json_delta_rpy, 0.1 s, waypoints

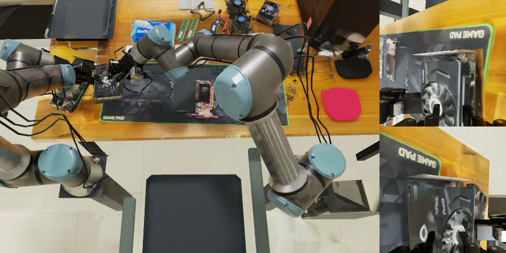R 384 317 105, -9 69 -71, -7 71 70, 33. L 375 396 108, 6 -70 -71, -7 71 -70, 32. Camera -254 5 1121, 38 1 -92, 0 -100 -1

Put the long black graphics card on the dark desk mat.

{"right": {"position": {"x": -8.4, "y": -32.5, "z": -4.4}, "rotation": {"roll": 0.5, "pitch": -0.2, "yaw": 0.1}, "grip": 0.36}, "left": {"position": {"x": -5.2, "y": -38.7, "z": -6.5}, "rotation": {"roll": -0.6, "pitch": -0.3, "yaw": -0.1}}}
